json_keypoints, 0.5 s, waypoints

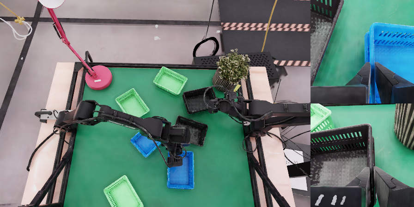R 131 -277 85, 65 34 -68, 25 -94 -23, 5. L -123 -91 84, -21 -49 -84, -97 2 23, 5. Camera -276 19 1004, 38 1 -92, 2 -100 0
{"right": {"points": [52.3, -317.8, 166.4, 127.8, -265.6, 88.1, 134.0, -289.1, 82.3]}, "left": {"points": [-98.0, -32.0, 185.4, -135.5, -91.1, 87.1, -111.3, -91.6, 81.4]}}

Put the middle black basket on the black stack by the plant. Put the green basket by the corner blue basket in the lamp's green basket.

{"right": {"points": [52.9, -317.3, 152.7, 124.1, -250.6, 77.6, 137.8, -302.8, 64.6]}, "left": {"points": [-98.1, -32.9, 172.3, -150.7, -91.4, 77.5, -96.1, -92.6, 64.5]}}
